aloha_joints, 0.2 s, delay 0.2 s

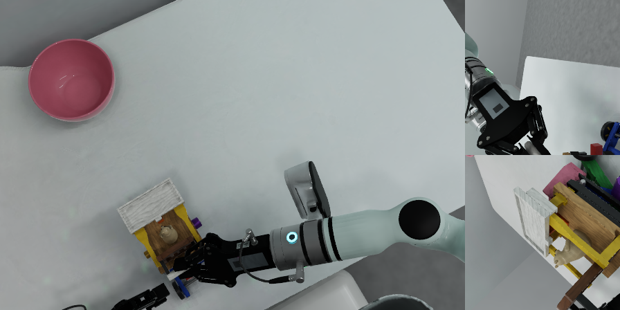R joints -5 111 -133 -91 95 32 38, 228 82 151, 29 89 -34, -70 -5 -71, 10. L joints -12 -92 126 37 40 83 41, 212 135 119, 6 -94 -35, -15 33 -93, 23. Camera 171 35 949, 21 -11 -97, -47 -88 0
[-0.217, -1.610, 2.202, 0.650, 0.703, 1.451, 0.718, 0.37, -0.089, 1.945, -2.323, -1.581, 1.665, 0.564, 0.663, 0.15]

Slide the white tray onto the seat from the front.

[-0.216, -1.607, 2.201, 0.652, 0.702, 1.451, 0.718, 0.39, -0.073, 1.953, -2.322, -1.528, 1.722, 0.567, 0.598, 0.00]
